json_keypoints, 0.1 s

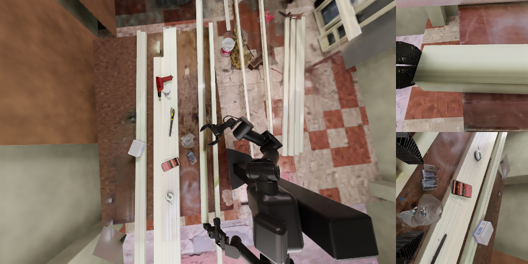R 274 -434 264, 75 33 -57, 41 -91 1, 105. L 345 317 25, 53 -4 -85, -85 7 -53, 0. Camera 318 -407 1231, -1 -8 -100, -99 12 0
{"right": {"points": [183.6, -474.1, 332.9, 247.7, -377.3, 263.2, 299.4, -491.4, 264.9]}, "left": {"points": [281.6, 322.1, 127.5, 336.2, 318.1, 20.2, 353.1, 316.7, 30.7]}}

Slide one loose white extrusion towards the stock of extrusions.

{"left": {"points": [279.7, 299.7, 127.6, 334.4, 294.4, 20.4, 351.3, 293.0, 31.0]}}
